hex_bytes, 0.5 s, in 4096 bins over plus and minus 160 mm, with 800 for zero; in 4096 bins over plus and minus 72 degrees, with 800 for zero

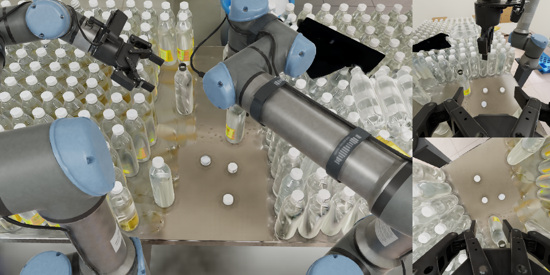R 84 778 670, 0 100 0, -89 0 45, 50. L -119 712 715, 84 53 -16, -19 0 -98, 88. Camera 1077, 0 80 59, 100 0 0

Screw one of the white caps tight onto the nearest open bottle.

7AC8D8B6F8008008006F0800800800800800800000
